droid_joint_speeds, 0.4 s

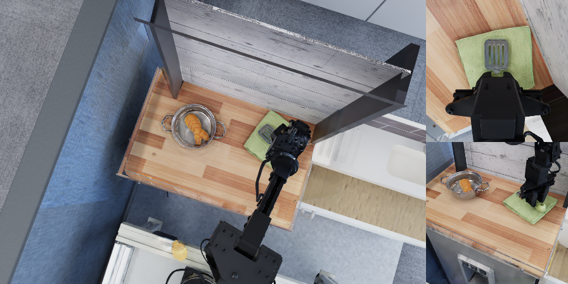R joints -12 28 6 4 55 -75, 361 -70 31, -1 0 -100, 87 -49 -1, 17. Camera 224 48 898, 11 3 -99, 33 -94 0

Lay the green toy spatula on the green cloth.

[0.00, 0.00, -0.01, 0.00, 0.01, 0.00, 1.00]
